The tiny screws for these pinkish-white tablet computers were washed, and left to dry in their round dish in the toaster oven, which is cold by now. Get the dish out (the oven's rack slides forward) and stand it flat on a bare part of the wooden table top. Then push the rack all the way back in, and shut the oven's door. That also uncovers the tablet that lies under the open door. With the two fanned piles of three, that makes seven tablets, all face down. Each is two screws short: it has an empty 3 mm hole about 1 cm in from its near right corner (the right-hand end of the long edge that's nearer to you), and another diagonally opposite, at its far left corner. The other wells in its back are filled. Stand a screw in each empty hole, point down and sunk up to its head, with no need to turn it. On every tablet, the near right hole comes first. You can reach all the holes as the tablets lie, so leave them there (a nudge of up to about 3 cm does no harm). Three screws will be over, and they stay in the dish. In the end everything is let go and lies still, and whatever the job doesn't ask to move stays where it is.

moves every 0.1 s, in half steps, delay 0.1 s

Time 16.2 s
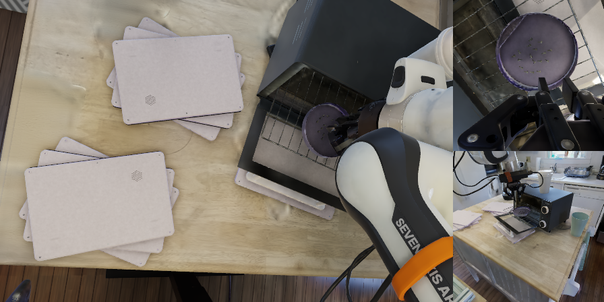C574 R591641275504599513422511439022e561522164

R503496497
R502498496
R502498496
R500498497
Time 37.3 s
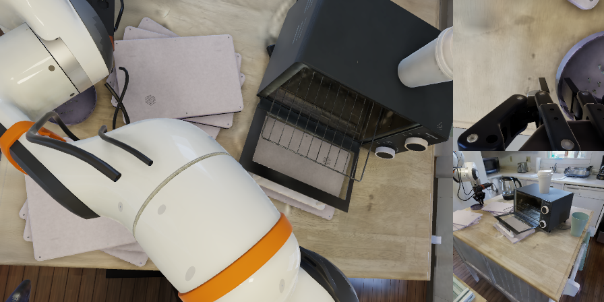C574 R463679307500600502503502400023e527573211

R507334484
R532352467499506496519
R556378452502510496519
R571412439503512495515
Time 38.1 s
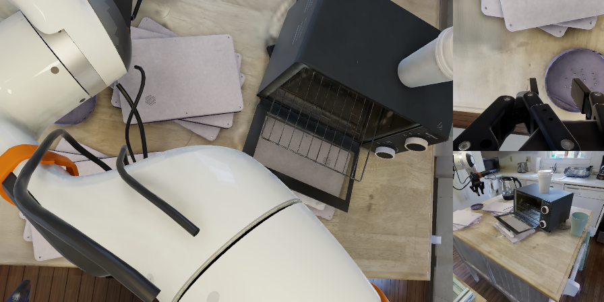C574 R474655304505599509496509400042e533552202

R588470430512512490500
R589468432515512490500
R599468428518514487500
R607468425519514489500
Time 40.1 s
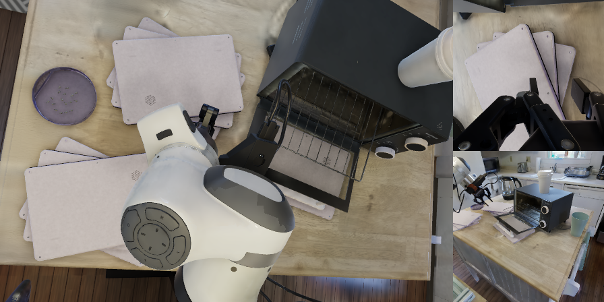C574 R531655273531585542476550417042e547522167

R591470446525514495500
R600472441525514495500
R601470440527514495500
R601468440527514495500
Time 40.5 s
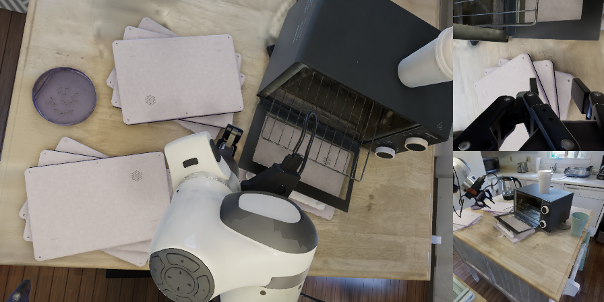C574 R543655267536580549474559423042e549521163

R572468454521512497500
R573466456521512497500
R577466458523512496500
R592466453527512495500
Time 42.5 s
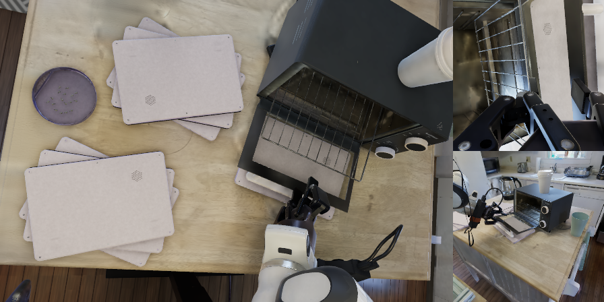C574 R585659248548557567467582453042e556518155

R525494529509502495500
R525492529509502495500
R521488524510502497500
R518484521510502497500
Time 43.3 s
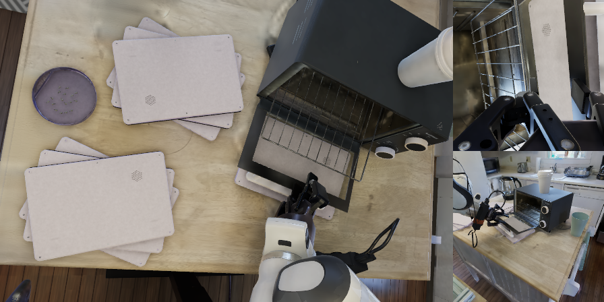C574 R587662250548556567468583454042e556520160

R513478512507502496500
R507484508
R503488503
R497492500
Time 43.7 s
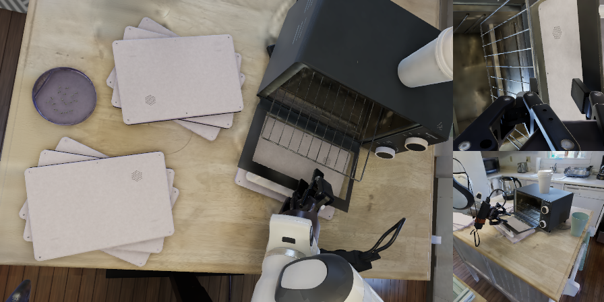C574 R589660252550553568469585457042e556520160

R497494500
R496496498
R497498497
R499500496
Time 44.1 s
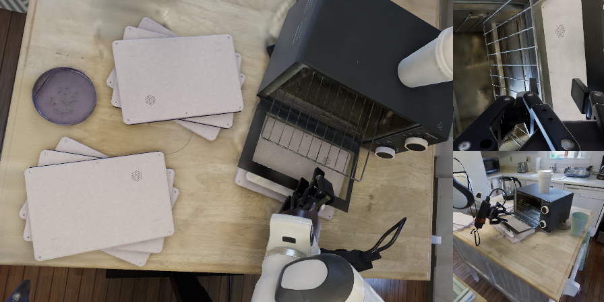C574 R589659252550553569469585457042e556520159

R500500494
R500500494
R500500494
R499500496
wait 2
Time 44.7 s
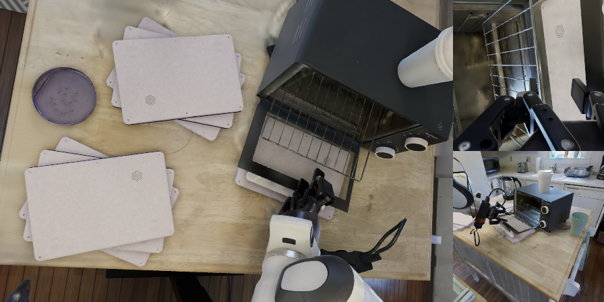C574 R589659252550553569469585457042e556520159

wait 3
R506504516
R511506528
R514508538
R513510536
R513518536
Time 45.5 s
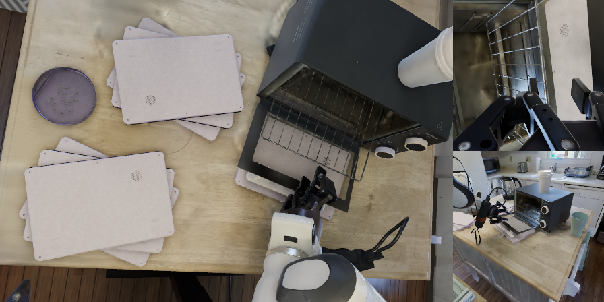C574 R589657254550552569469586459042e556520159

R512524532
R512524532
R512526532
R512526532
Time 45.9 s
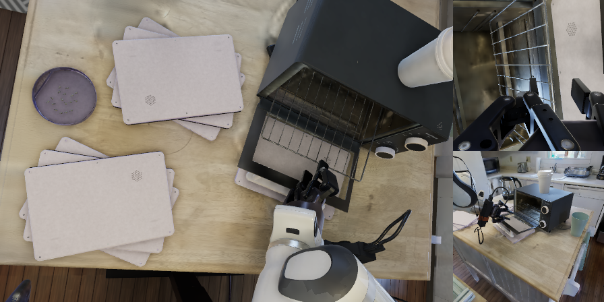C574 R590658257551551569469586459042e557520162

R509524526
R508524525
R507524523
R504522520
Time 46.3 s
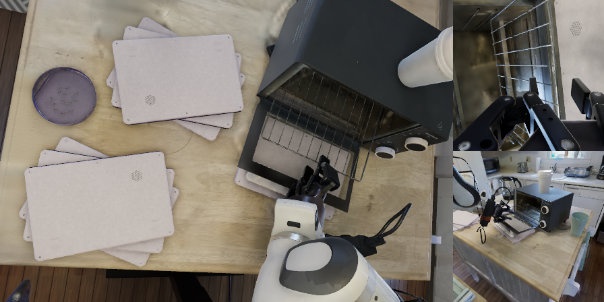C574 R592658259551551569470586459042e557521164

R504520517
R502520514
R503520513
R502520511
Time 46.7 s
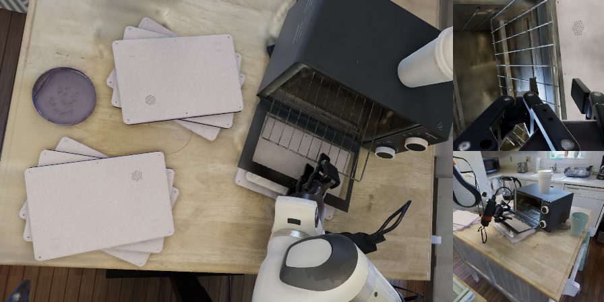C574 R592659260551551569470586459042e557521165

R502520511
R501518510
R501514507
R501508504
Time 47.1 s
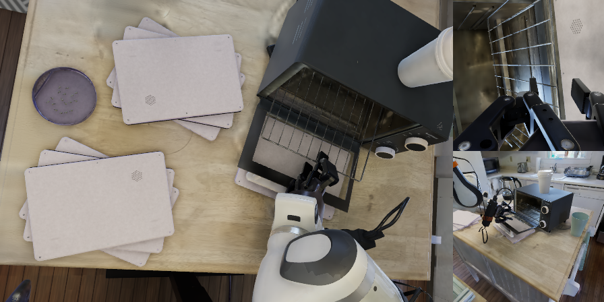C574 R592660261550552569469585458042e557522167

hold
hold
R500496497
R499496498
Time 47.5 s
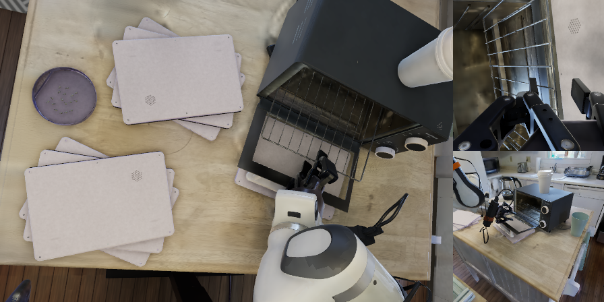C574 R592662262550553568469585457042e557523169

R499496498
R499496498
R499496498
R499496498
R499496498
R499496498
R499496498500500500460
R499496498500500500460
R499496498500500500461
R499496498500500500471
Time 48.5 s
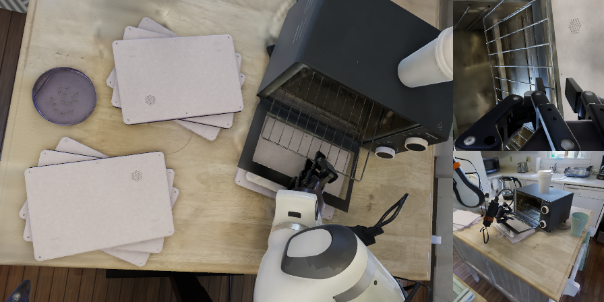C574 R592661262550553568469585457024e557523168

R497498497500500500480
R499498498500500500481
R499498498500500500481
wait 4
R501498504
R505498512
R512498529
R519498550
R529498577
R540498602
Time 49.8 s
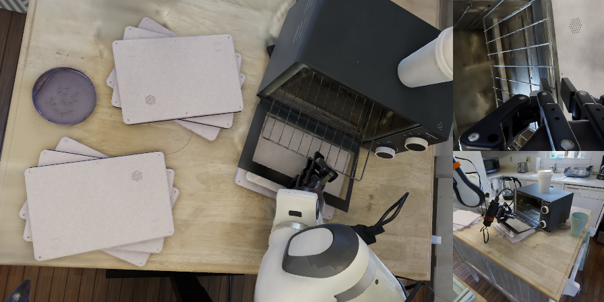C574 R593661262550554568468584457019e557523169

R535498594
R539498601
R538498599
R535498594
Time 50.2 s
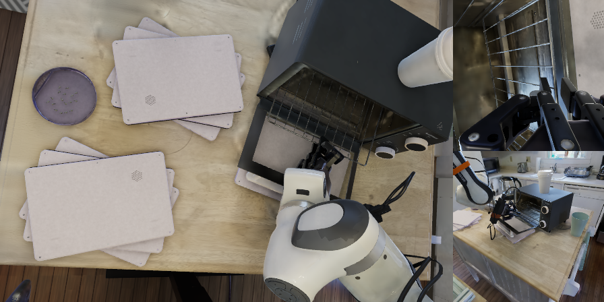C574 R596661271550554568468584456019e558525174

R534498589
R531498582
R527498574
R523498567
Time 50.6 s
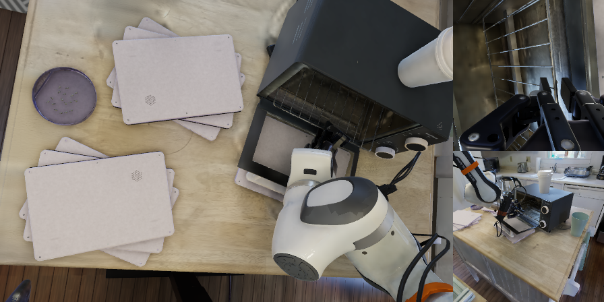C574 R599661279550554568468584456019e559528179

R521498561
R518498555
R519498553
R517498551
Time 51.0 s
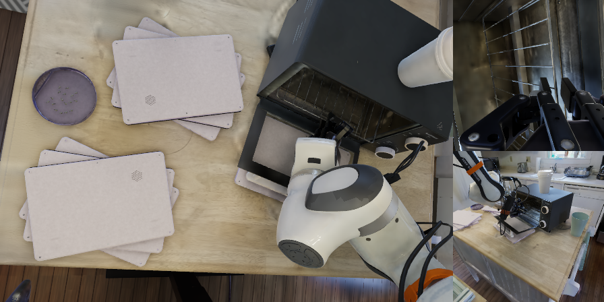C574 R601661283549554568468584457019e560530181

R516498549
R516498549
R514498544
R511498538
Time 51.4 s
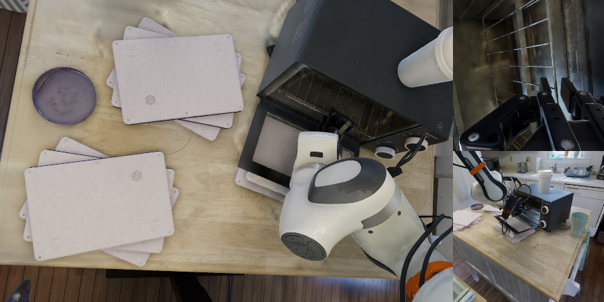C574 R602661286549554568468584457019e560531183

R510498533
R509498532
R509498532
R509498532
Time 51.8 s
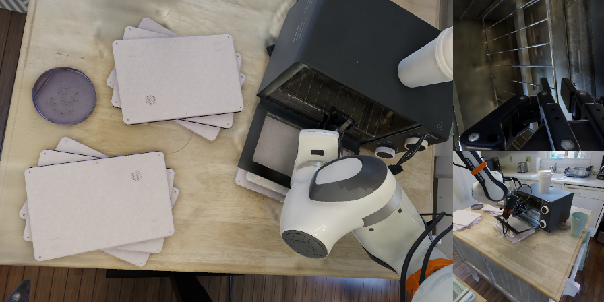C574 R602661287549554568468584457019e560531184

R508498528
R505498522
R502500514
R499500508
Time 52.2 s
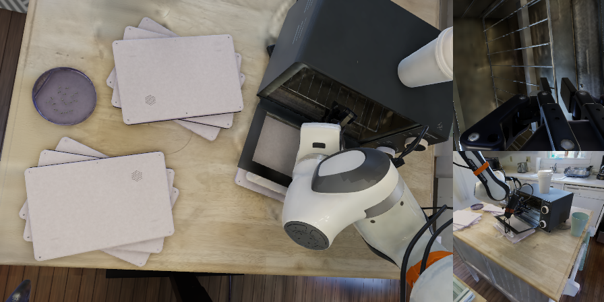C574 R604661290550554568468584456019e561532185

R499500508
R499500508
R499500508
R499500508
R499500508
R499500508
R499500508
R499500508
R499500508
R498500504503500500523
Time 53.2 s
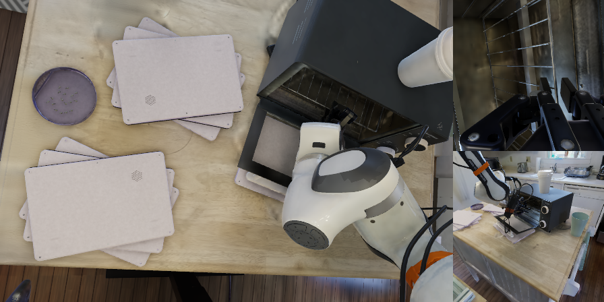C574 R604661290550554568469584456019e561532185

R498500501503500500523
R497500500503500500523
R495506494502500499514
R492510481500500500505
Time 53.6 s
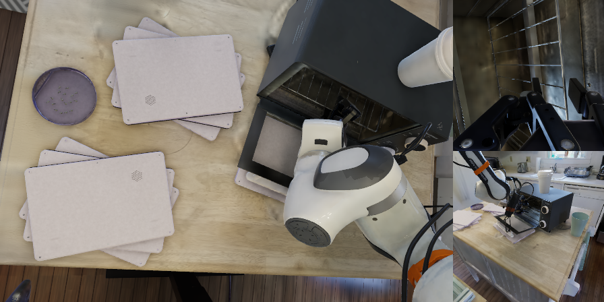C574 R604660291550553569469585457036e561532185

R488514471
R481508450
R471502430
R466494408
R464490391
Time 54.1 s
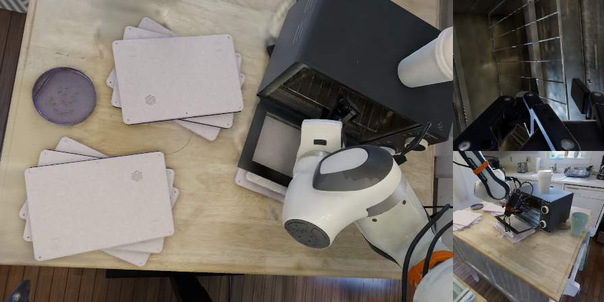C574 R602659291549553569469585457042e561531183

R458486378496500495460
R452486370495498491460
R449488373492498488462
R443498388486494478471
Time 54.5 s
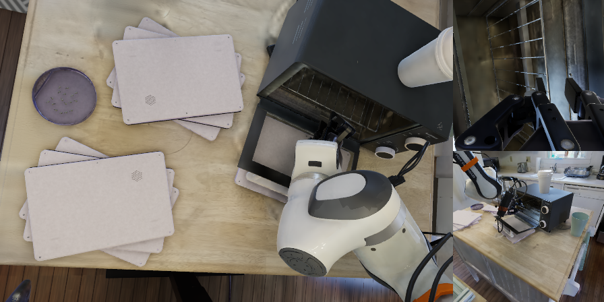C574 R597656281549554569470584456024e559526176

R441506403478490469481
R437516417473486462490
R436522426471484459500
R440524427469484458500
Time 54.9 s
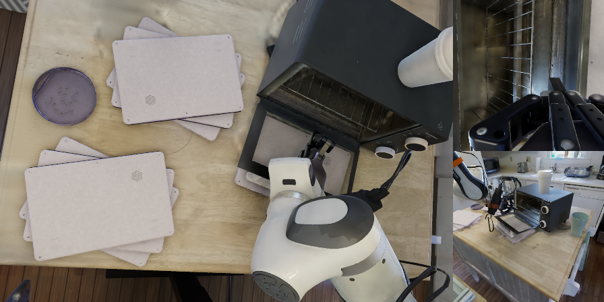C574 R588655273552554567483583446000e556523169

R444526429468484456500
R447524429466484458500
R450524429466484458500
R453522430465484459500
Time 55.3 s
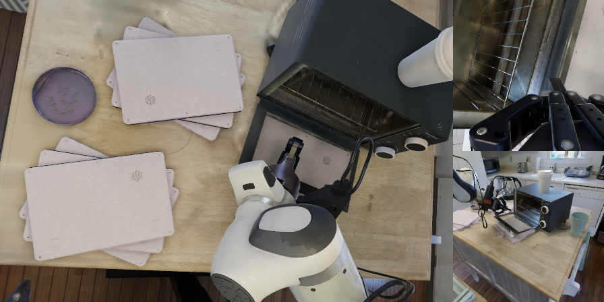C574 R579656270555553564502576435000e553523169

R456524430464486457500
R456524430464486457500
R457524431464484457500
R457528431462484459500
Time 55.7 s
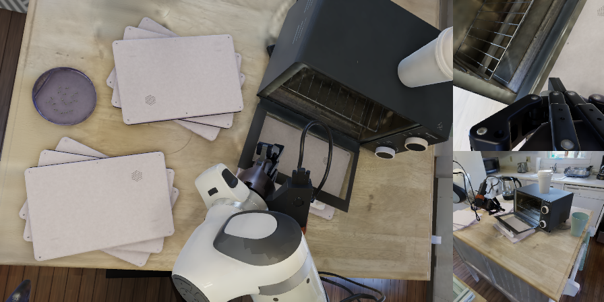C574 R568657266560553560523561424000e549523169

R463530432461486457500
R464530433459486459500
R464530436459486459500
R465530441459484459500
